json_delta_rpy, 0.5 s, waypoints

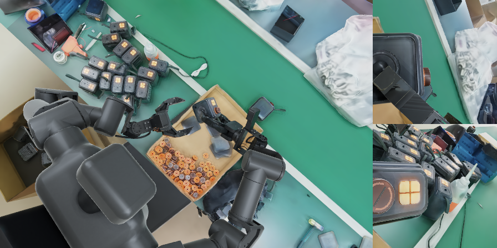R 411 56 179, -23 89 -39, 69 -12 -71, 53. L 353 88 209, 88 -23 -42, -31 -94 -14, 104. Camera 229 -59 1209, 8 12 -99, 81 -58 0

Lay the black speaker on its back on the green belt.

{"right": {"position": {"x": 0.9, "y": 0.9, "z": 2.7}, "rotation": {"roll": 0.3, "pitch": -0.2, "yaw": 0.1}, "grip": 0.37}, "left": {"position": {"x": 7.4, "y": -5.1, "z": -4.6}, "rotation": {"roll": -0.9, "pitch": 0.1, "yaw": 1.2}, "grip": 0.96}}
